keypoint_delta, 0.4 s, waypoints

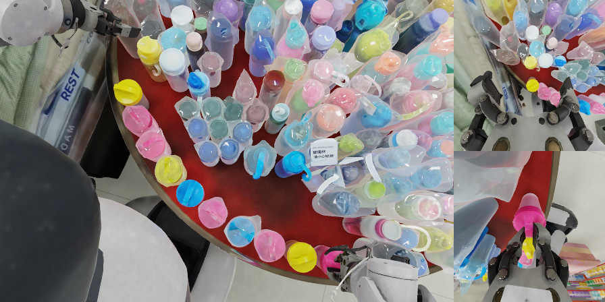R 275 798 -149, 0 100 0, -11 0 -99, 14. L -238 591 390, 31 82 48, 84 1 -55, 121. Camera 944, 0 99 17, 100 0 0

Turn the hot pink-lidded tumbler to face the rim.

R500496501488501490511501512
